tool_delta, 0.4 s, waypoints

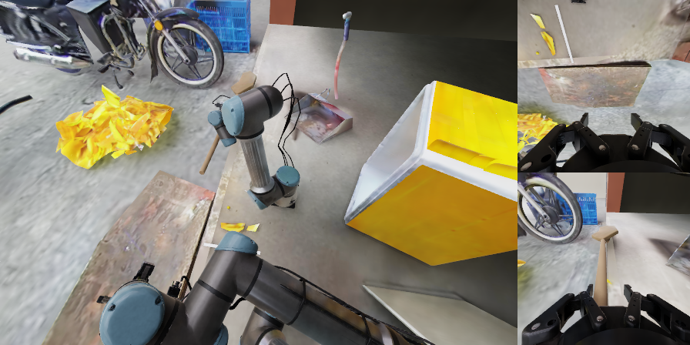R -185 901 988, 11 67 74, 99 -1 -14, 68. L -325 600 8, -50 86 9, -21 -2 -98, 87. Camera 1239, 0 85 53, 100 0 0

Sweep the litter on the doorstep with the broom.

R506471477501498499460 L492495504501497504500
